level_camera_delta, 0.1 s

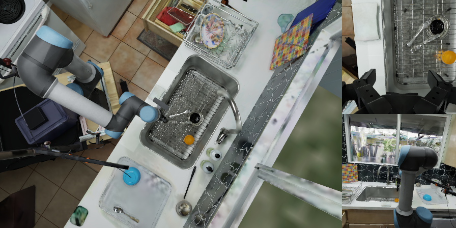R -72 1179 105, 10 99 9, 82 -3 -57, 85. Camera 1576, 0 100 9, 100 0 0

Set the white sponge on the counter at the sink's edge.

R488529571495497505499
